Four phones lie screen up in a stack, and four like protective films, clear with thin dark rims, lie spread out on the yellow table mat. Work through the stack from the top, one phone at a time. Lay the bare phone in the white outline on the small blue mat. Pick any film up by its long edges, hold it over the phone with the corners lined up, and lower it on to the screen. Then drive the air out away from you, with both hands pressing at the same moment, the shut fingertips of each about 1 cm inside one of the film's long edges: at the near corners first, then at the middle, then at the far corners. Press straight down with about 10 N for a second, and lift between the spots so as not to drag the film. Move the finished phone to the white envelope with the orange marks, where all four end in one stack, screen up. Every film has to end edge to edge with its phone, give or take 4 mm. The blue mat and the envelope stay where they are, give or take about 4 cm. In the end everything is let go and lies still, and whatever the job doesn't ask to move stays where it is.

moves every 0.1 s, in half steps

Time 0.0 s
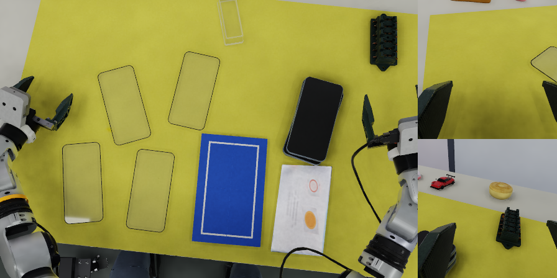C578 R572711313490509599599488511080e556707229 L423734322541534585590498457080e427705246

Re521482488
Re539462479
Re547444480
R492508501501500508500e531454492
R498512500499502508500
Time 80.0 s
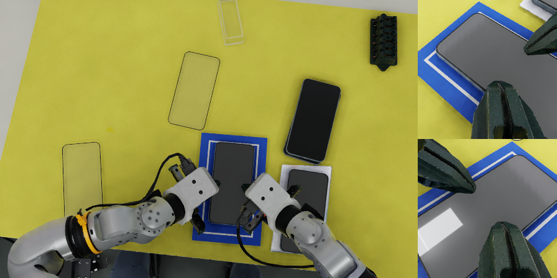C578 R511736275444561556571500570000e564699217 L500738279566562543553502415000e430707247

R510516495494504494500 L493520488495502508500
R512516497494504494500 L493520490495502508500
R508502501494504496500 L498502496497502508500
R504486506494502496500 L500486502497502508500
R508482531494502494500 L502482526494502506500
R512478553 L506478550
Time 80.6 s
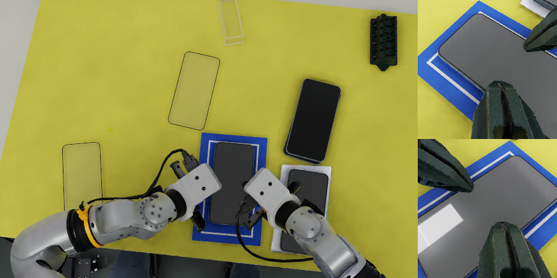C578 R511735278446564555571500570000e564699220 L500737281564565540551503414000e432705249

R513486569 L507486568
R513502559 L503496562
R514506553 L502500556
R516504547 L502500548
R513508533 L505506534
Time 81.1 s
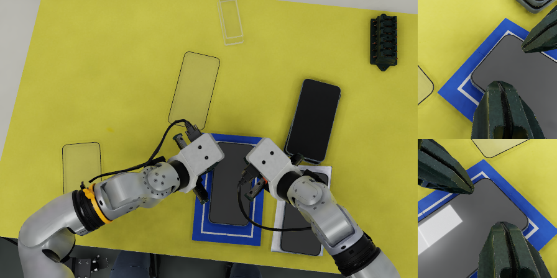C578 R512735288446565553571502570000e561700229 L501737291564566539552500414000e435702254

R508512525 L502512524
R507506517 L501506514
R507504512 L499504508
R508510503 L496510500
R510514501 L496514498
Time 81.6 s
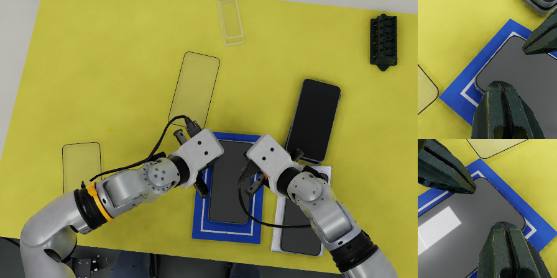C578 R512736290445564554571501571000e560701229 L501738293565564540552501415000e436703254

R512518499 L494518494
R512522495 L491522493
R512522495496504496500 L493522492
R510520495494504496500 L493522492498500506500
R510518495494504496500 L493522492496500506500
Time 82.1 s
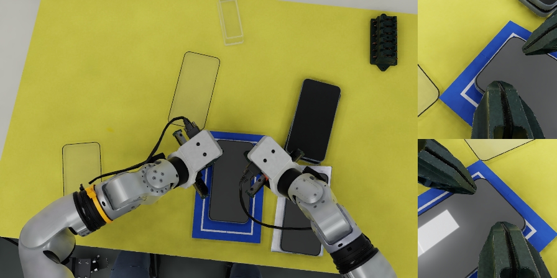C578 R512736290444561556571500571000e560701228 L501738294566562542552502415000e435703253

R510518495494504496500 L493522490496500506500
R510518495494504496500 L493522490495500508500
R510520493492504497500 L493520490495500508500
R510520493492504497500 L491522491495500508500
R510520493492504495500 L491520491495500508500
R510520493492504495500 L493520490496500506500
R512520493492504495500 L493520490494500506500
R512520495492504497500 L493520490495500508500
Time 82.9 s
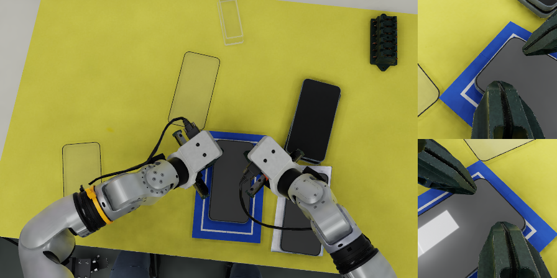C578 R512736290444561556571500571000e560701228 L501738294567561542553502415000e435703253

R512520495492504497500 L493522490495502508500
R512520495492504495500 L493520490495502508500
R510518493492504495500 L493520490495500508500
R510518493492504495500 L493520490495500508500
R508502499492504495500 L496502496494500506500
R504484506492504495500 L500484502494502506500
R504484502496520498500 L470484502498486504500
R500484498504534502500 L440484503504472500500
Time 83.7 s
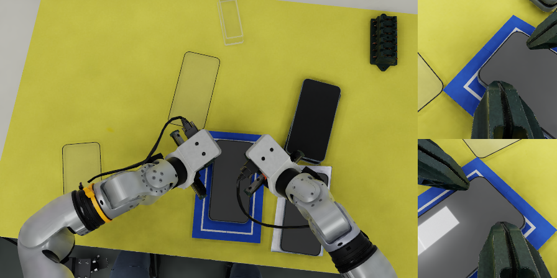C578 R512736290450564558575500566000e560702229 L498738293562565544556502417000e434703253

R496484496508540503500 L424482500508462497500
R494482496510538503500 L420478502510460497500
R498482500508528501500 L452474504510474493500
R498482502510528503540 L448474508512472493500
R498484500510534503540 L438478507512468493500
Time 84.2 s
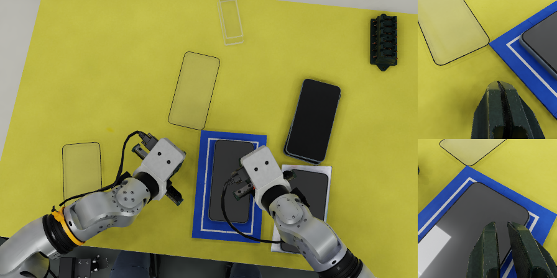C578 R510735288465560571590500545021e556709224 L482738292549563560575504434000e424704243

R496488498508526501540 L446482504510472495500
R498488498510528501540 L446480508512472495540
R498490498510532501536 L438482507512468495540
R496492498508526501522 L444486506510472497540
R496492498510526499507 L446484506512472495540
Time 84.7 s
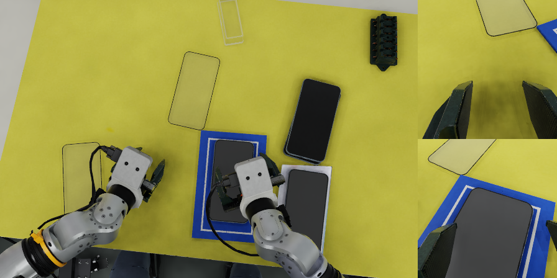C578 R509735287480556580597500524079e550716220 L469737291535559572588505453052e418704234

R496496494510532499500 L434490507512466495536
R492494495508526501500 L442492504510472497520
R494492496508526499500 L441486511514472499506
R494496494510530499500 L431488509514468499500
R489496493508524501500 L440492507510472499500
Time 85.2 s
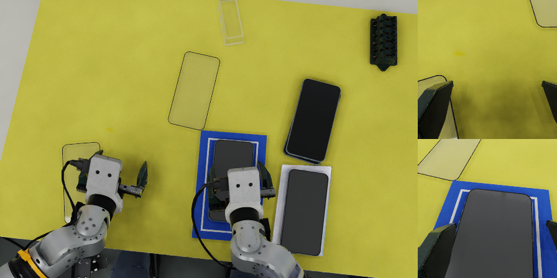C578 R507735286498552585600501502080e541721217 L455738290518556581597504475079e415703225

R494496494508524499500 L444490508512472499500
R494498494508524499500 L442492506510472499500
R489500493508524501500 L438496505510472499500
R494498494506516500500 L458492507508482501500
R494496498504506500500 L464492507508484501500
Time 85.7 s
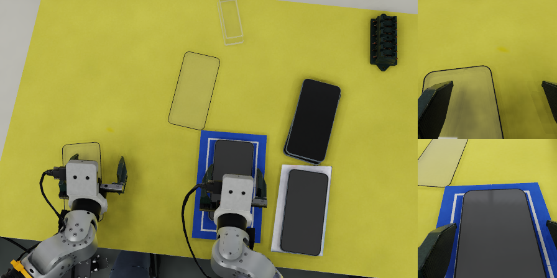C578 R507735285512549587599502485080e535723215 L445738290504552585600503493079e414703220

R494496500 L466494505506486502500
R494498500 L464498503506486502500
R494498498 L470496504506488502500
R494498498 L474496504504488502500
R494498500 L478496502504490502500
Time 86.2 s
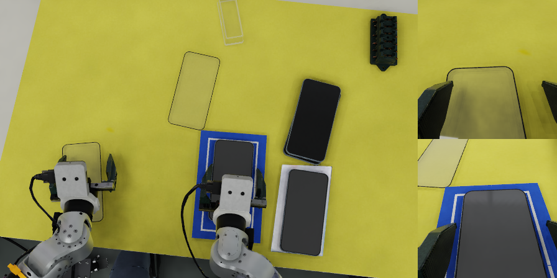C578 R507734285512548587599502485080e535723215 L440739290497550586600503502079e414703218

R496498500 L478496502504490502500
L478498500502490502500
L482496501504492502500
L486498501
L492496503e496492504
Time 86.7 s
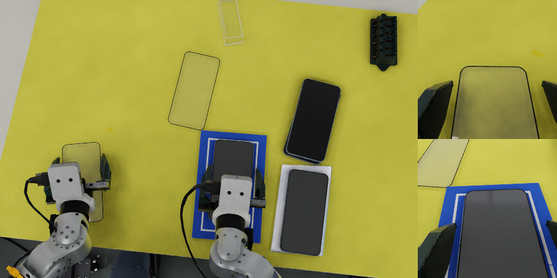C578 R506734285512548587599502485080e535723215 L437739290492549587600502507079e414703217

L494496502e494492506
hold
L498502498
hold
hold
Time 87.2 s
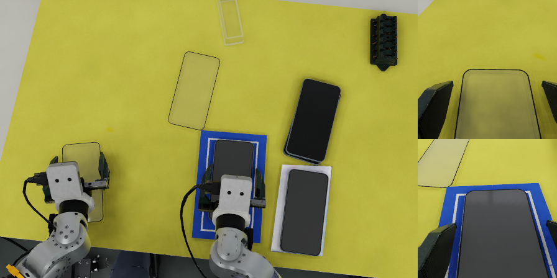C578 R506734285512548587599502485080e535723215 L436738290492549587600503508079e413702218

hold
hold
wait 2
R498504504
R499508508
R499512512500500498500
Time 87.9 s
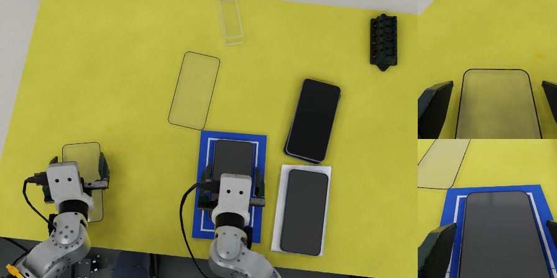C578 R506735286512548587599502485080e534723215 L436738290492549587600503508079e413702218

R501510508
R500512504
R500516502
R502520500
R502520498
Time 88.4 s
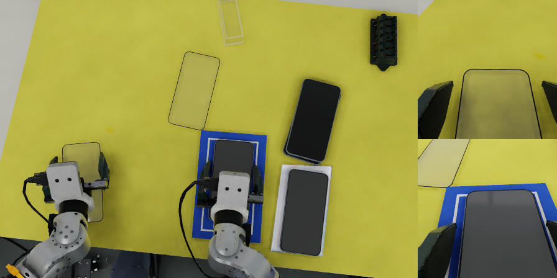C578 R506737287512547587599501486080e534723216 L436738290492549587600503508079e413702218

R502516498
R504512498
R504510498
R504508498
R504508498498500498481
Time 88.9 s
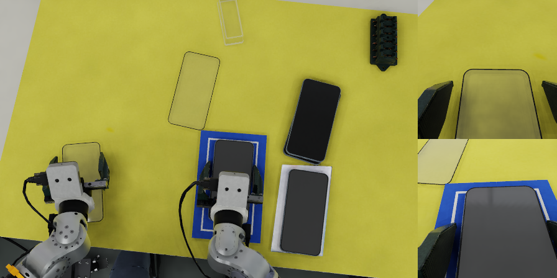C578 R506738287512547587599501486077e534723215 L436738290492549587600503508079e413702218

R504506498498500498481
R502506496496500500488
R502506496496500500488
R502506498498500500488
R504498498
R502492498
R502486498
R502482500
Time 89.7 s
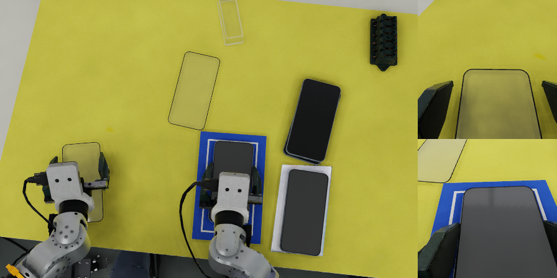C578 R506738287512548587599500486074e534723215 L436738290492549587600503508079e413702218

R500478502
R498478504
R498480506
R497482508
R497484508
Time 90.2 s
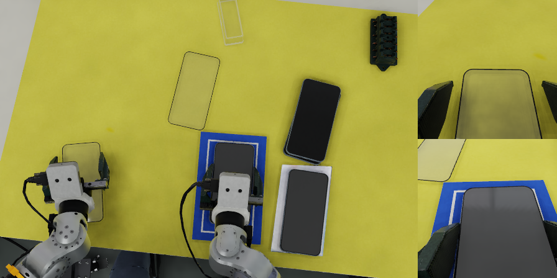C578 R506737286512550586599499486074e534723215 L436738290492549587600503508079e413702218

R499484508
R496484506
R498488506
R498492504
R500496502
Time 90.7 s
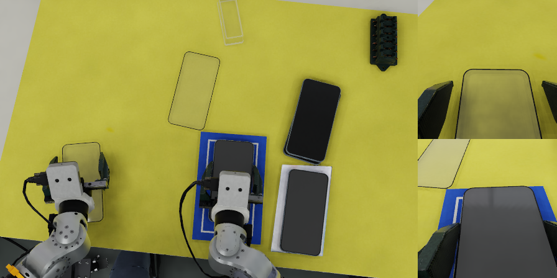C578 R506735287512548587599501486074e534723216 L436738290492549587600503508079e413702218

hold
hold
hold
hold
R519486492
R539474483500502500490
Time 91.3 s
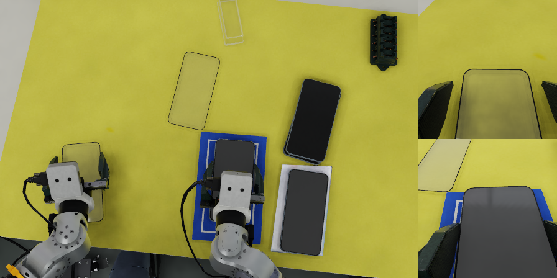C578 R508733286512547587599502486074e536723215 L436738290492549587600503508079e413702218

R560476473
R570486469498504500490
R558492475
R556494476502504502490
R564498473
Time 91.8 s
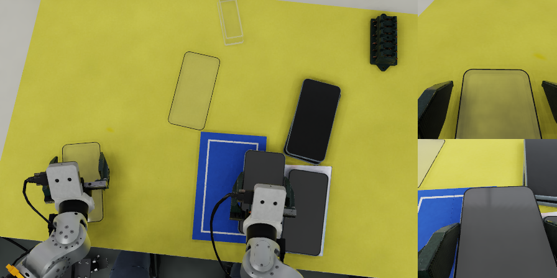C578 R521732280514549586599501483074e544719207 L436738290492549587600503508079e413702218

R564498475
R561492481504504502490
R557494482504504504490
R557496482502506502490e533458463
R537492491e527470482
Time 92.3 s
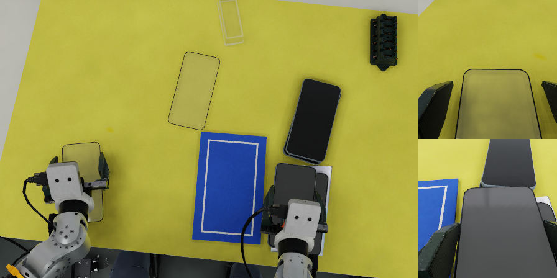C578 R534731275516548586598502481074e552711196 L436738290492549587600503508079e413702218

R530494494
R529502490
R535504487
R531502492
R522506496
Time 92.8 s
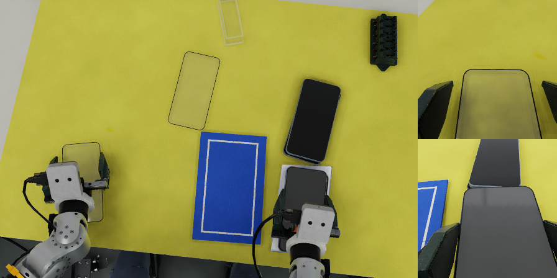C578 R538731273515548587598504481074e554707193 L436738290492549587600503508079e413702218

R516514499
R514520499
R512522497498504496490
R510522495
R508514495e506494500
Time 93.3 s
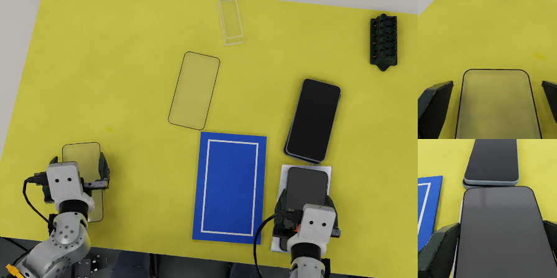C578 R538734273516548586598504480074e554708193 L436738290492549587600503508079e413702218

R508508497e508492501
R508506497
R508506497
R508506497
R508504497
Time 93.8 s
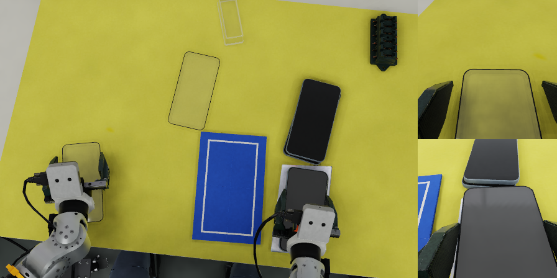C578 R539734273516548586598503480074e554707193 L436738290492549587600503508079e413702218

R506504498
R506502498
R504502498
hold
hold
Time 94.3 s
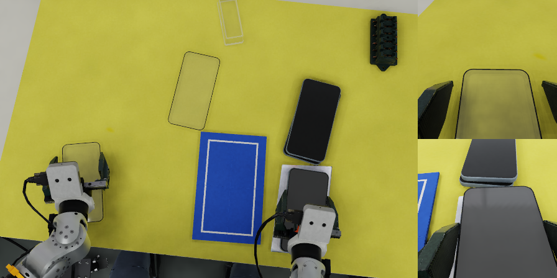C578 R539735273517548586598503480074e555707193 L436738290492549587600503508079e413702218

hold
R502500500502500500514
R502500500502500500508
R500500500500500498506
R500504498
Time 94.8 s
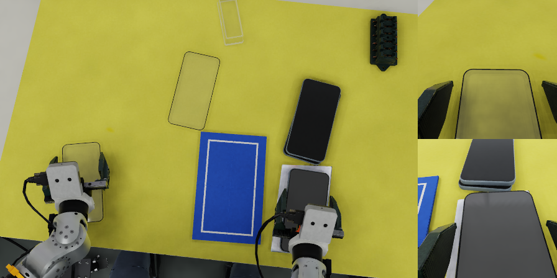C578 R540734273517547587598503479080e555707193 L436738290492549587600503508079e413702218

R498504498
hold
R496492500
R494486500
R496480500
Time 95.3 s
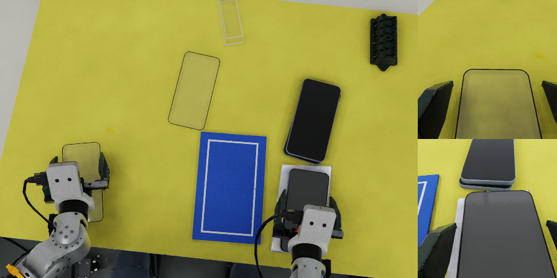C578 R539733273517548586598502479080e555707193 L436738290492549587600503508079e413702218

R498476500
R500484500
R500492500
hold
hold
hold
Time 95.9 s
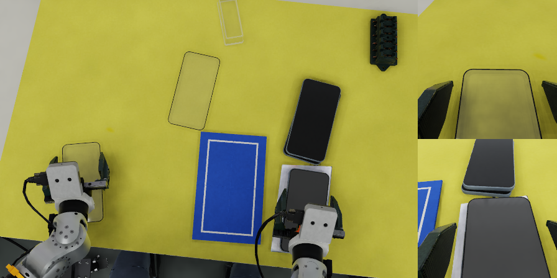C578 R539731273517547586598502479080e556706195 L436738290492549587600503508079e413702218

R504498526498502500500
R508498550496504500500
R515504569494506500500
R519514569488508501500
R518516557488508501500
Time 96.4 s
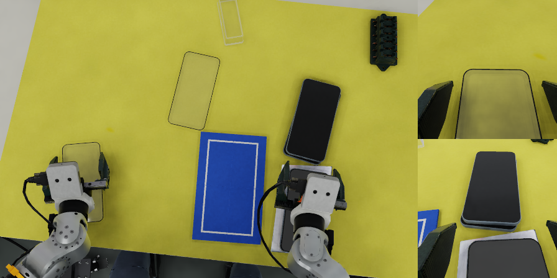C578 R541729286519548586597502477080e556710207 L436738290492549587600503508079e413702218

R514518557488508501500
R515518563488508501500
R515514561490506501500
R517516559490506501500
R514514557490506503500
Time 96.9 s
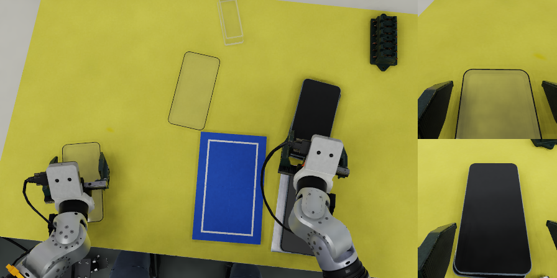C578 R543730300523552582596501472080e555711222 L436738290492549587600503508079e413702218

R512512557492506503500
R511512541494504500500
R509510533494504500500
R508504531
R506500532
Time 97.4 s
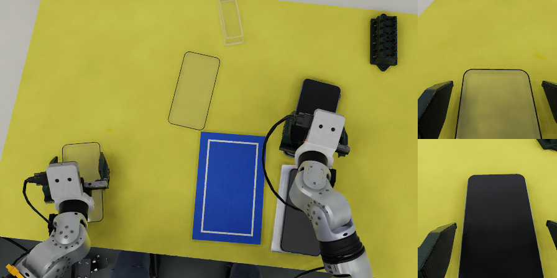C578 R545733309524557579595502470080e552710230 L436738290492549587600503508079e413702218

R506500526
R504498524500502498500
R504496524
R504496524
R504496522500502500500
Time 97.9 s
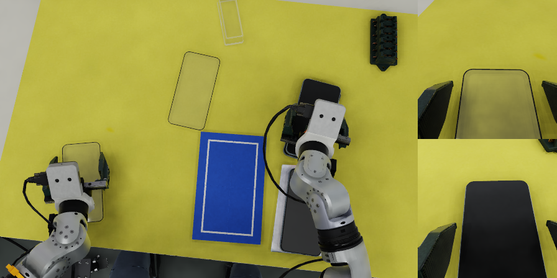C578 R546734313525558578595501469080e551709234 L436738290492549587600503508079e413702218

R504492520
R501492514
R501492508
R499492508
R499492508
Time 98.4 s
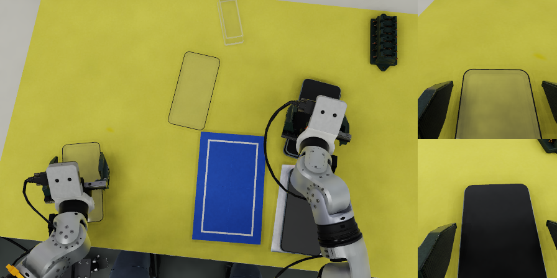C578 R546734314525558577595501468080e551708235 L436738290492549587600503508079e413702218

R499492508
R498494506
R500494504
R500496502
hold
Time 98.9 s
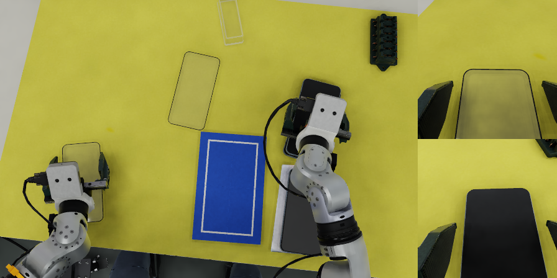C578 R546733315525558578595501468080e550708236 L436738290492549587600503508079e413702218

hold
R500504502
R500510502
R502512502
R500514500
R500518498
R500522498
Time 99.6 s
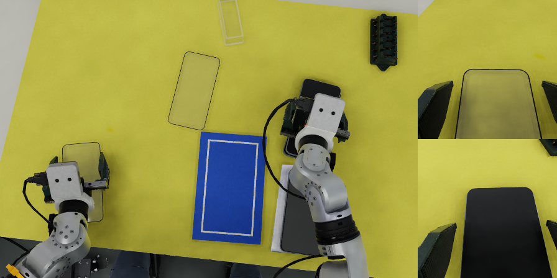C578 R546735315525557578595501469080e550709236 L436738290492549587600503508079e413702218

R502522496
R502518496
R502512496
R502510496
R502508496
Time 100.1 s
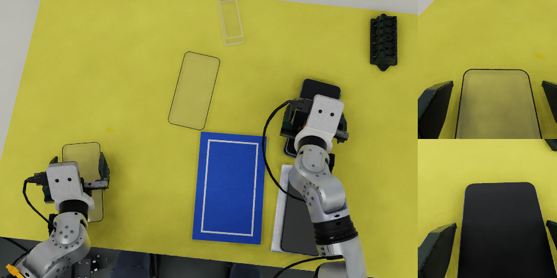C578 R546737315525557578595501469080e549709236 L436738290492549587600503508079e413702218

R502508496498500500481
R500508496498500500481
R500506496498500500488
R500506496500500500488
R500506496500500500488
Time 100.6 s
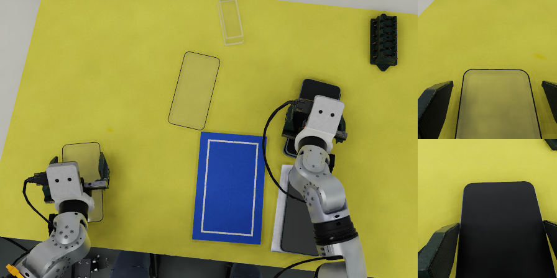C578 R546737315525557578595501468074e549709236 L436738290492549587600503508079e413702218

R500498498
R500494498
R500488496
R500482498
R500478500
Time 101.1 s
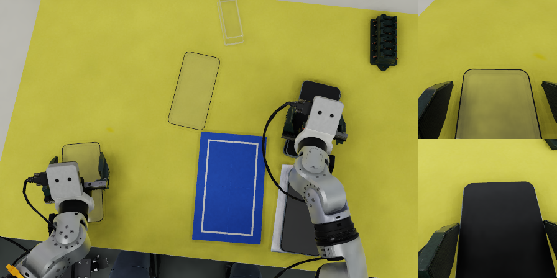C578 R546737314526558577595500469074e550709235 L436738290492549587600503508079e413702218

R500478504
R500478506
R501480508
R501480508
R501480508
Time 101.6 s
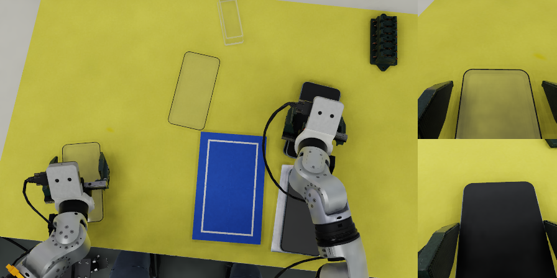C578 R546736314526559577595499469074e550709235 L436738290492549587600503508079e413702218

R501480508
R501484508
R500490506
R502494502
hold
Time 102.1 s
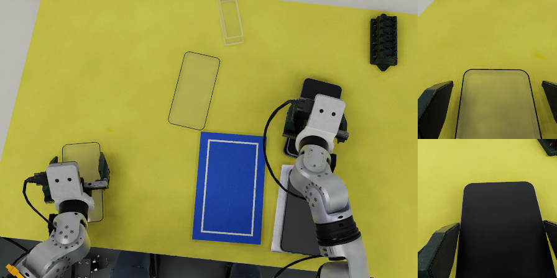C578 R546734315526557578595500469074e550709236 L436738290492549587600503508079e413702218

hold
hold
hold
R478488500500498500490
R456476499500494500490
R433470489498490500490
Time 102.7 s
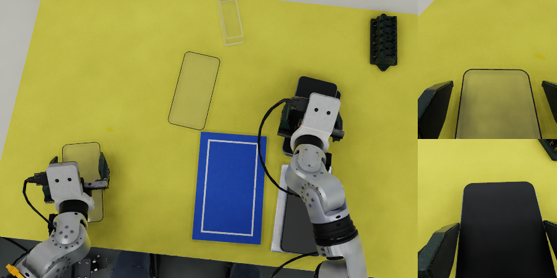C578 R542731315525556579595501470074e549709236 L436738290492549587600503508079e413702218

R424474480498488500490
R436482477498490500490
R441494466500490500490
R442510450498490498490
R444516448498488498490
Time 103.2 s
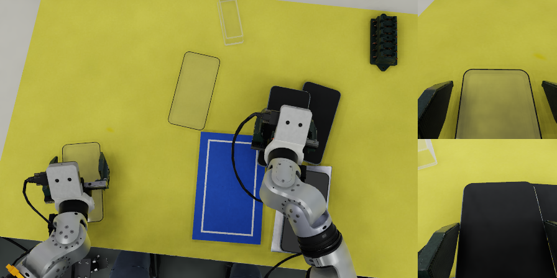C578 R529728308519556580597501476074e546712235 L436738290492549587600503508079e413702218

R440514446498488498490
R440516444498488500490
R440518446498488500490
R444518444500488498490
R439518442500488498490
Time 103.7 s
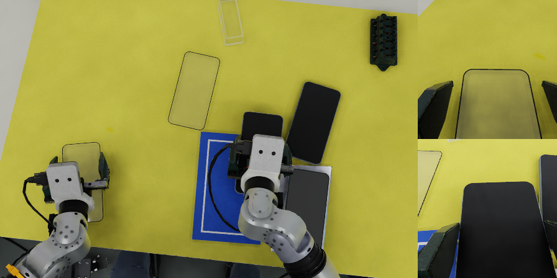C578 R517731297513557581599502483074e543717228 L436738290492549587600503508079e413702218

R444516446500490500490
R444518448500492500490
R444524444
R448524450
R457520457
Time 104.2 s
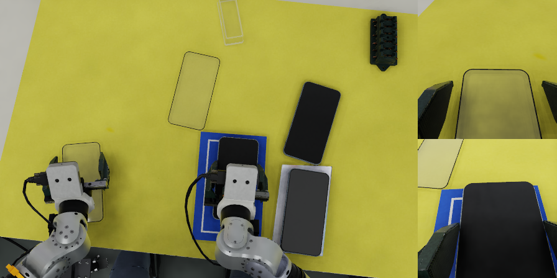C578 R507734286510556582599502486074e539721222 L436738290492549587600503508079e413702218

R472516474
R483514483
R489512489
R489516489e485508485
R489518489e485508483
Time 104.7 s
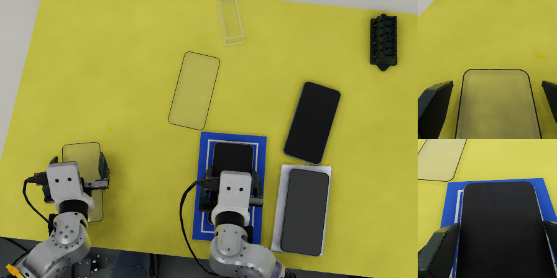C578 R505735285510555583599502486074e538722220 L436738290492549587600503508079e413702218

R493518490
R495516492
R493514492
R493512490496498498514
R491512491496498500508
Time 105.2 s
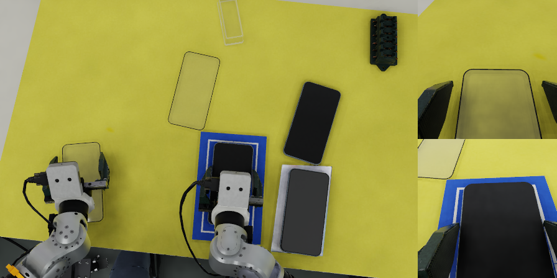C578 R506736285511555583599502486077e537722219 L436738290492549587600503508079e413702218

R491512491496498498506
R491512491
R493512490
R495508492
R498488494
